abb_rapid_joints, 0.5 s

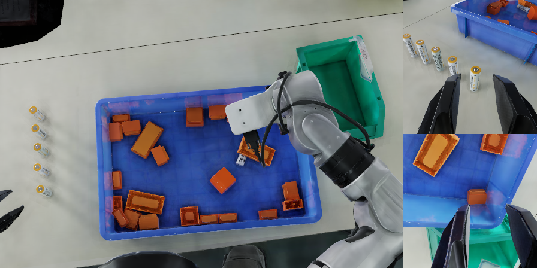R joints -73 -68 55 -5 -7 26 81, 327 -189 110, 23 3 -97, 94 24 23, 31. L joints -4 92 -58 18 -90 -53 -63, 213 256 86, 55 -77 -33, -81 -58 0, 29. Camera 75 -42 932, 26 -2 -97, -9 -100 0
T_ROB_R: MoveAbsJ [-72.8,-67.8,55.4,-4.6,-7.3,26.2,81.5], vmax, fine, tool0;
T_ROB_R: g_MoveTo 31.5;
T_ROB_L: MoveAbsJ [-3.8,92.3,-57.5,18.2,-90.2,-53.3,-63.4], vmax, fine, tool0;
T_ROB_L: g_MoveTo 29.0;

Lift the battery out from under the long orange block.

T_ROB_R: MoveAbsJ [-81.8,-63.3,70.2,-17.3,-13.2,25.8,85.1], vmax, fine, tool0;
T_ROB_R: g_MoveTo 32.4;
T_ROB_L: g_MoveTo 29.8;
